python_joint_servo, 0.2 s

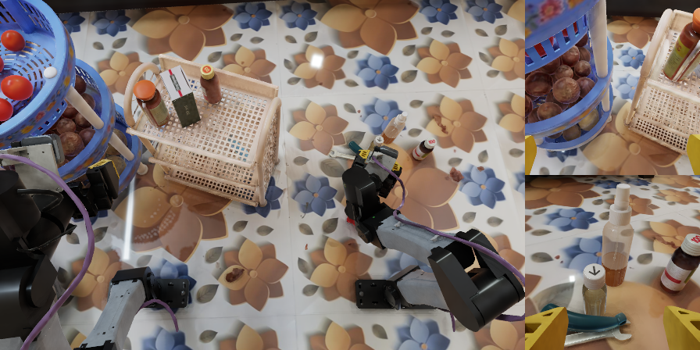R joints 31 82 21 29 55 22, 326 -275 108, 83 -46 -30, -45 -89 9, 59. L joints 8 54 102 -82 1 -1, 179 333 424, 82 10 -56, 13 -99 2, 93. Camera -26 23 987, 33 0 -94, 0 -100 0
right.servo_j([0.536, 1.436, 0.373, 0.503, 0.961, 0.376])
right.gripper.move(0.059)
left.servo_j([0.139, 0.939, 1.781, -1.435, 0.015, -0.012])
left.gripper.move(0.093)

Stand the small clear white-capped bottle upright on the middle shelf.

right.servo_j([0.518, 1.501, 0.383, 0.674, 0.903, 0.342])
right.gripper.move(0.060)
